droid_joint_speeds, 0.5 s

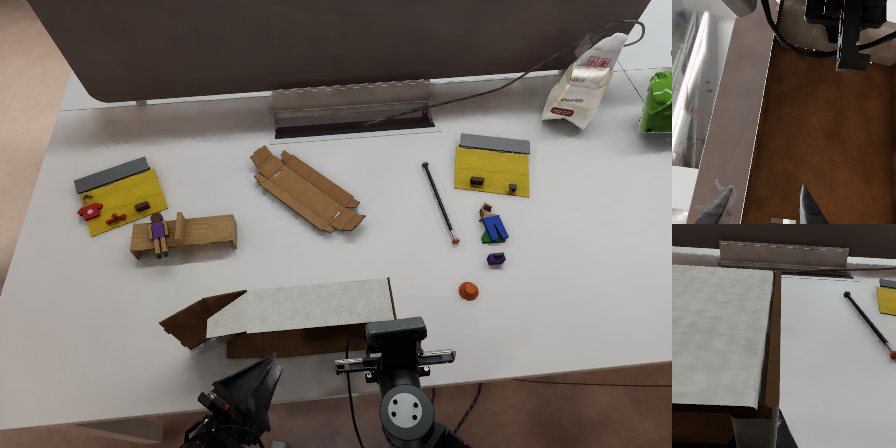R joints 45 107 34 59 43 10, 375 -89 98, 98 3 -21, 3 -100 0, 8. L joints -35 87 12 74 3 82, 292 82 151, 77 -63 -4, -15 -13 -98, 34. Camera 164 0 748, 51 -3 -86, -6 -100 0

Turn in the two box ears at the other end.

[0.00, 0.00, 0.00, 0.00, 0.00, 0.00, 1.00, -0.24, -0.11, 0.00, -0.44, -0.68, -1.23, 0.39]
